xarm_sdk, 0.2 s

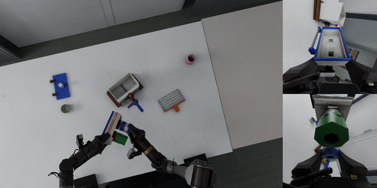R 272 -7 178, 86 48 -19, 36 -31 88, 45. L 251 105 231, 37 -81 -46, 38 -31 87, 76. Camera 237 -64 1499, 15 -3 -99, -22 -98 0
right.set_servo_cartesian([272.2, -7.4, 178.0, 101.9, -26.1, 114.0])
right.set_gripper_position(387)
left.set_servo_cartesian([250.5, 105.2, 230.6, 117.7, 11.0, 30.5])
left.set_gripper_position(647)

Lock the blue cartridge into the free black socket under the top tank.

right.set_servo_cartesian([274.1, -3.8, 178.1, 102.2, -25.8, 113.4])
right.set_gripper_position(0)
left.set_gripper_position(296)
